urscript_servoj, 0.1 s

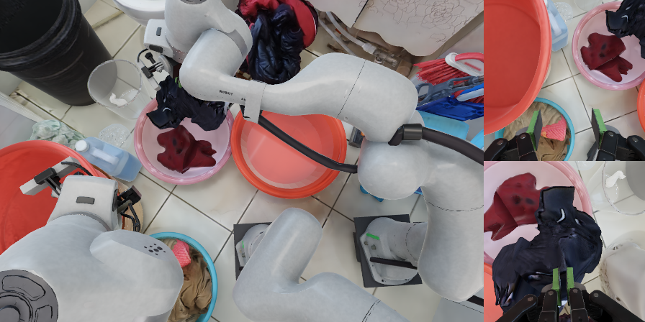R joints 36 56 33 -47 -22 112 -67, 507 454 381, 5 27 -96, 80 56 20, 10. L joints 52 -53 19 -151 5 118 30, 140 561 525, 30 22 -93, 57 -82 0, 65. Camera 102 307 1069, 22 -3 -98, -6 -100 2
servoj([0.6288, 0.9812, 0.5701, -0.8174, -0.3777, 1.9590, -1.1714]) # right
rq_move(227) # right
servoj([0.8998, -0.9232, 0.3287, -2.6332, 0.0868, 2.0635, 0.5172]) # left
rq_move(66) # left

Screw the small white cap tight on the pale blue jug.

servoj([0.6320, 0.9825, 0.5683, -0.8136, -0.3789, 1.9573, -1.1693]) # right
rq_move(255) # right
rq_move(65) # left
